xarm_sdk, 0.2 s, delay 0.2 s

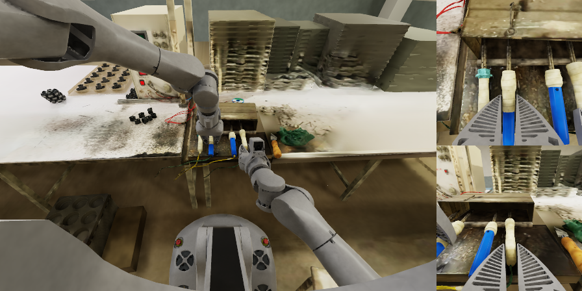R 348 -102 20, 93 4 -37, 4 -100 0, 21. L 377 50 26, 38 -1 -93, -2 -100 1, 26. Camera -225 23 544, 75 0 -67, -1 -100 0
right.set_servo_cartesian([348.5, -101.7, 20.3, -179.9, -68.0, 2.3])
right.set_gripper_position(148)
left.set_servo_cartesian([376.6, 49.9, 26.0, 179.6, -22.1, -0.9])
left.set_gripper_position(187)

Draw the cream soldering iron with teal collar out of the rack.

right.set_servo_cartesian([349.1, -101.0, 21.8, -180.0, -68.1, 2.4])
right.set_gripper_position(255)
left.set_servo_cartesian([375.9, 51.4, 23.8, 180.1, -22.0, -1.1])
left.set_gripper_position(293)
